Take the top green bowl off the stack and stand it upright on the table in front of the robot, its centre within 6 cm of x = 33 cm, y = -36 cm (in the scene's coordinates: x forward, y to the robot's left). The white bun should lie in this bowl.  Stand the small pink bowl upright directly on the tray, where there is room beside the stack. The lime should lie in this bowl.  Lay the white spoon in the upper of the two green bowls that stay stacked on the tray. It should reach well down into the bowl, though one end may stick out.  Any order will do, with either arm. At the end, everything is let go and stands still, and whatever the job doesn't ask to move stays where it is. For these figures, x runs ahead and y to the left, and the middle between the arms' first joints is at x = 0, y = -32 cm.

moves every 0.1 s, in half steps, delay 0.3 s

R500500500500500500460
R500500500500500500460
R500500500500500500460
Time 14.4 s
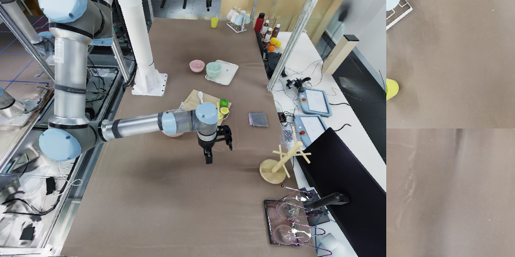C555 R516694346507600499510499400088 L539689733512599503475506403088

hold
R500500500500500500460
R500500500500500500470
R500500500500500500484
R500500500500500500486
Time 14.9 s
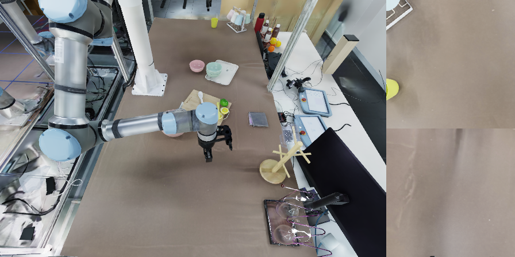C555 R516694346507600499510499400050 L539689733512599503475506403088

R500500500500500500491
hold
hold
hold
R508502506
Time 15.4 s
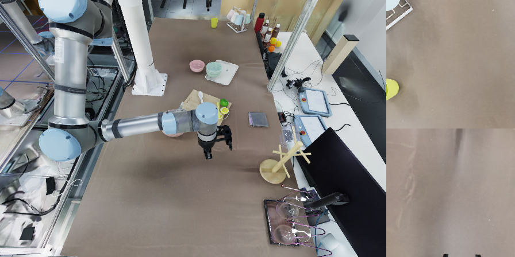C555 R516694346507600499510499400034 L539689733512599503475506403088

R532508526
R568520558
R612532603
R652548657500502498500
R682564719
R648554687
R655566741504502496500
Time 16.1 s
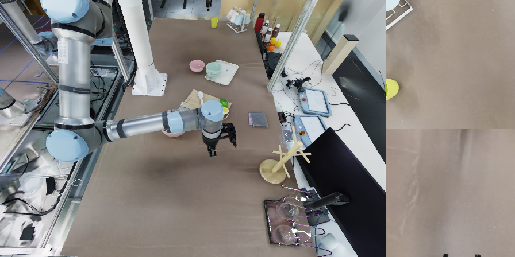C555 R525697353507600499510499400034 L539689733512599503475506403088

R609550686
R621564751508504498500
R588548699506502498500
R597564781510504497500
R570548722508502500500
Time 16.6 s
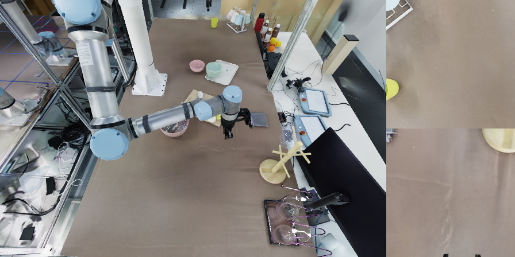C555 R548706384508600500508499400034 L539689733512599503475506403088

R569562808514504499500
R547546744512504499500
R538556828516506501500
R522542757514504501500
R505548838518506503500
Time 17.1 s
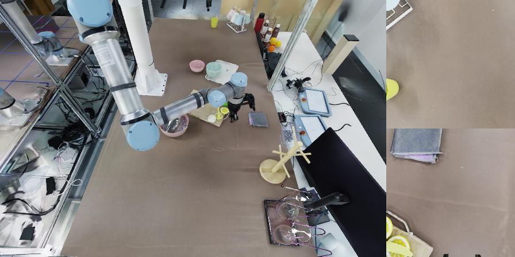C555 R560715422509599505506504400034 L539689733512599503475506403088

R496536763516504501500
R472536836520506505500
R472526760516506503500
R445524820520508507500
R453514745516506505500
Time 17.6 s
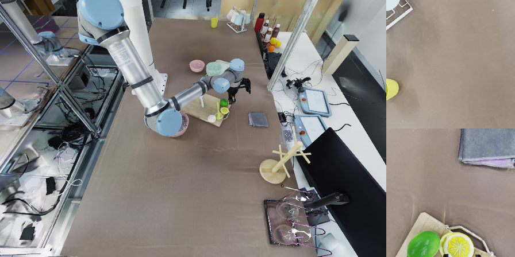C555 R563722466508599513504513401034 L539689733512599503475506403088

R428510793520508507500
R441504722516506507500
R419500755519506509500
R438498692514504507500
R423492709514506507500
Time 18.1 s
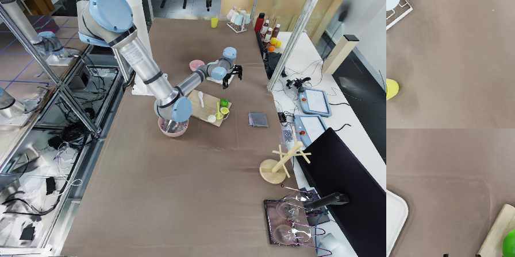C555 R555725508506597522499522402034 L539689733512599503475506403088

R420488697514506507500
R428488669512506507500
R447490621510504505500
R467492576506502504500
R480496541
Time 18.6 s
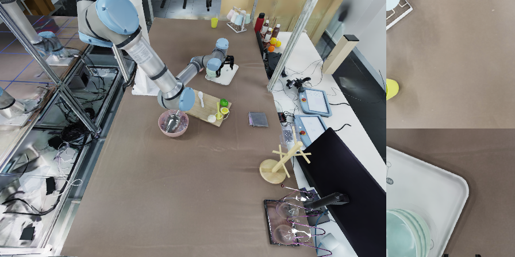C555 R545724538503596529495529404034 L539689733512599503475506403088

R489496523
R495498512
R496498508
R498498506
hold
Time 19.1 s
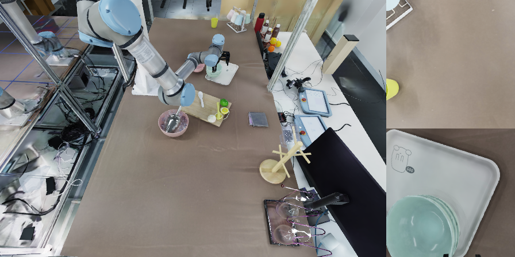C555 R540723547502595531494531405034 L539689733512599503475506403088

hold
hold
hold
hold
R506508502
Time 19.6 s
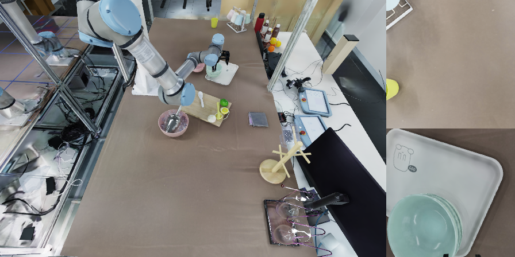C555 R540723548502595532494532405034 L539689733512599503475506403088

R510514505
R515518509
R515520511
R515520511
R513520511
R511516509
R509516509
R504514508
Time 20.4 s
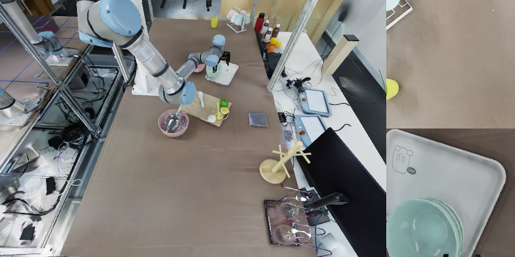C555 R542726549502595532494532405034 L539689733512599503475506403088

R502516508
R502514506
R502514506
R502514506
R500512504
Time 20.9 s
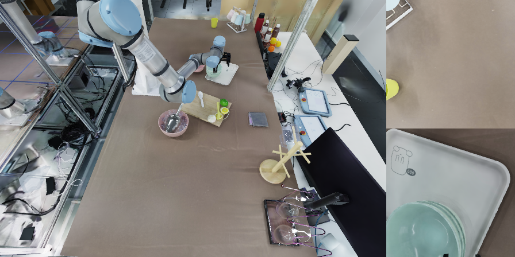C555 R543728550502595532494532405034 L539689733512599503475506403088

R500510504
R500510504
R500508504
R500508504
R500508504
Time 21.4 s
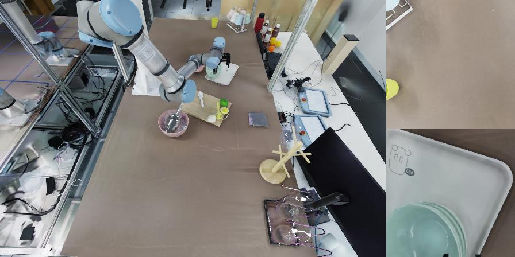C555 R544730551502595532494532405034 L539689733512599503475506403088

R500508504
R500508504
R500508504
R500508504
R500508502
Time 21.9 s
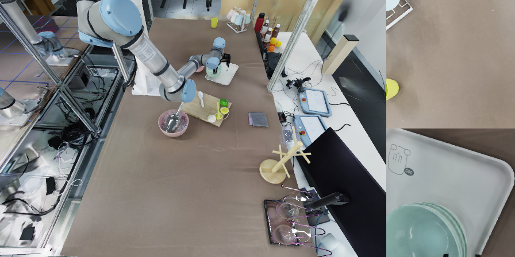C555 R544731552502595532494532405034 L539689733512599503475506403088

R500508502
R500506502500500500466
R500502502500500500466
R500500500500500500466
hold
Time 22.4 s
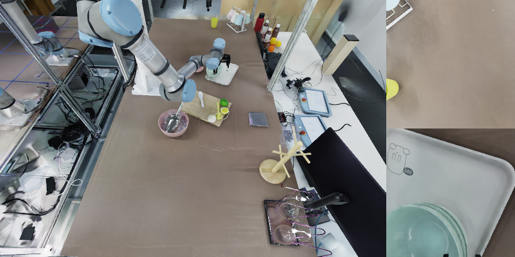C555 R544733552502595532494532405034 L539689733512599503475506403088

R500500500500500500476
R500500500500500500490
hold
hold
R500478500
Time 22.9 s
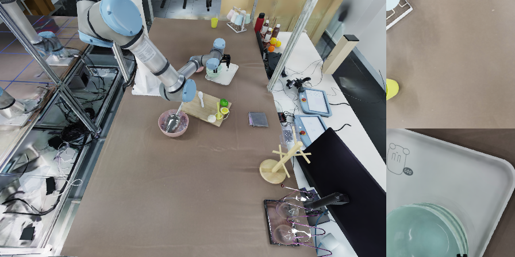C555 R544733552502595532494532405003 L539689733512599503475506403088

R500456500
R500416500
R502382498
R504352496
R504334496
R504324498
R504322498
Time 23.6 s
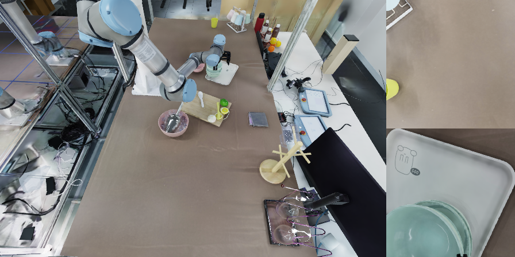C555 R543723552502595531494531405003 L539689733512599503475506403088

R504342498
R504364498
R504404498
R504438496
R504464498
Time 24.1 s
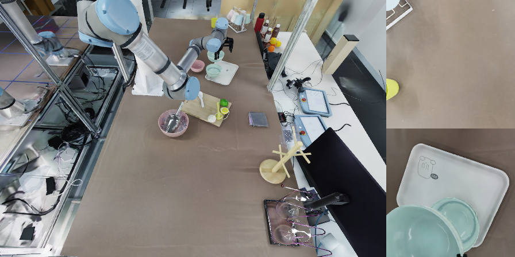C555 R543698553502595531494532405003 L539689733512599503475506403088

R504480498
R504488498
R504492498
R502494498
R502496498
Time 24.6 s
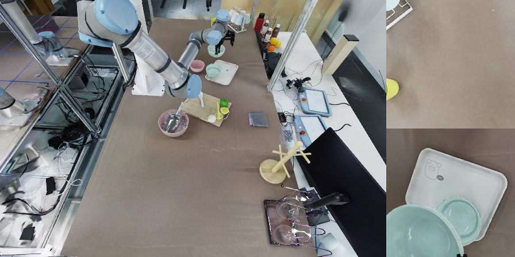C555 R543691552502595531494532405003 L539689733512599503475506403088

hold
hold
hold
hold
hold
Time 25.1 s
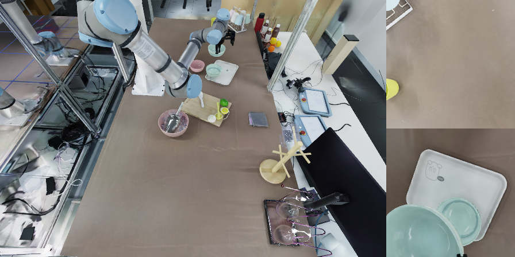C555 R544690552502595532494532405003 L539689733512599503475506403088

R488520493
R456564475
R406624444
R344684409498500500498
R361658418
R321676391
R361628416
R323638389
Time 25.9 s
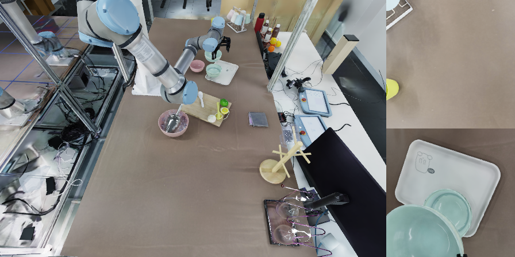C555 R532705545502595531494531405003 L539689733512599503475506403088

R296634368
R329604390
R320592381
R335570388
R360550404
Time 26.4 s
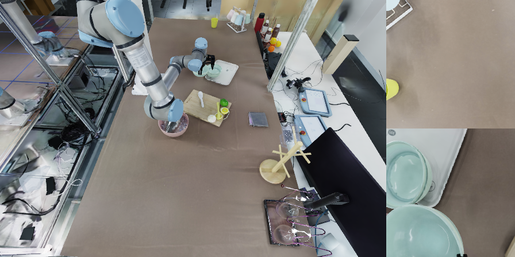C555 R507726529502595531494531405003 L539689733512599503475506403088

R400532430
R437518458
R465510478
R481506489
R490504495
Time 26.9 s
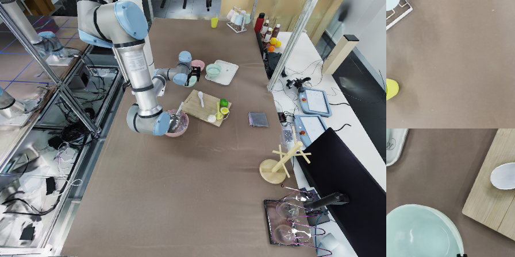C555 R487735515502595531494531405003 L539689733512599503475506403088

R494502498
R496502500
R496500500
hold
hold
